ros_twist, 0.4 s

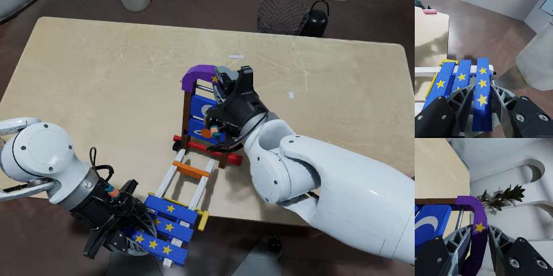R 539 -26 250, 79 56 -25, 34 -7 94, 23. L 214 56 154, -34 -65 -68, -94 17 30, 27. Camera 181 -62 745, 41 7 -91, 17 -99 0

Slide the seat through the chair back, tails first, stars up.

right_twist: {linear: {x: 0.000, y: 0.000, z: 0.000}, angular: {x: 0.00, y: 0.00, z: 0.00}}
right_gripper: {position: 0.000}
left_twist: {linear: {x: 0.021, y: -0.014, z: -0.008}, angular: {x: -0.04, y: -0.04, z: 0.02}}
left_gripper: {position: 0.000}
